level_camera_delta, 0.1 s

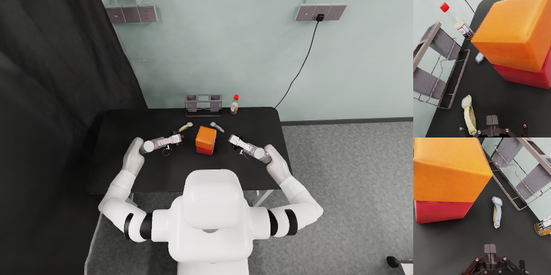R 161 1140 641, -55 51 65, 47 -45 76, 0. L -140 1141 662, 68 50 54, 29 50 -82, 0. Camera 1227, 1 87 50, 100 -1 0

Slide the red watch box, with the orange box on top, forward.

R486502489496492492500 L519503497496515510500
